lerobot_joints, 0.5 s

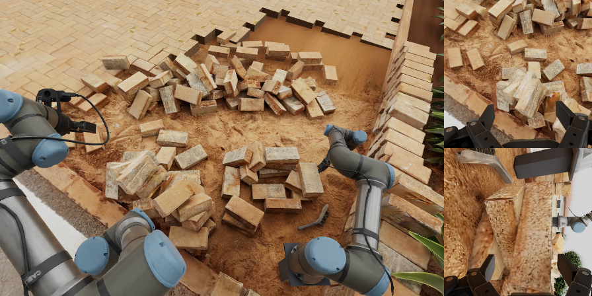R joints -114 -177 -31 -133 121 -258, 532 -634 138, -55 79 -26, -10 24 97, 88. L joints -45 -54 -111 -85 71 41, 375 455 716, 49 -1 -87, 1 -100 2, 88. Camera -140 -28 1360, 57 -2 -82, -1 -100 1
{"right_j1.pos": -114.3, "right_j2.pos": -177.4, "right_j3.pos": -31.1, "right_j4.pos": -133.3, "right_j5.pos": 120.9, "right_j6.pos": -257.7, "right_grip.pos": 100, "left_j1.pos": -45.0, "left_j2.pos": -53.5, "left_j3.pos": -110.9, "left_j4.pos": -85.1, "left_j5.pos": 70.9, "left_j6.pos": 40.6, "left_grip.pos": 100}

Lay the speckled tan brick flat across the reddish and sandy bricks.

{"right_j1.pos": -113.4, "right_j2.pos": -180.3, "right_j3.pos": -29.6, "right_j4.pos": -142.4, "right_j5.pos": 122.9, "right_j6.pos": -262.9, "right_grip.pos": 100, "left_j1.pos": -45.0, "left_j2.pos": -53.5, "left_j3.pos": -110.9, "left_j4.pos": -85.1, "left_j5.pos": 70.9, "left_j6.pos": 40.6, "left_grip.pos": 100}
